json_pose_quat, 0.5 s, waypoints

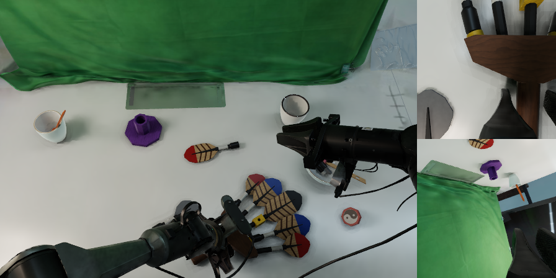R 350 -146 269, 40 80 -45, -80 55 25, 19. L 211 -24 21, 16 -25 -95, -87 -50 -1, 41. Camera 12 15 824, 51 -2 -86, -1 -100 2
{"right": {"position": [0.350, -0.146, 0.269], "rotation": [0.402, -0.339, 0.782, 0.335], "gripper": 0.019}, "left": {"position": [0.211, -0.024, 0.021], "rotation": [0.071, 0.856, -0.495, 0.133], "gripper": 0.041}}

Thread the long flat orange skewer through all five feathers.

{"right": {"position": [0.349, -0.146, 0.269], "rotation": [0.402, -0.340, 0.782, 0.335]}, "left": {"position": [0.251, 0.005, 0.071], "rotation": [0.056, 0.866, -0.462, 0.182]}}
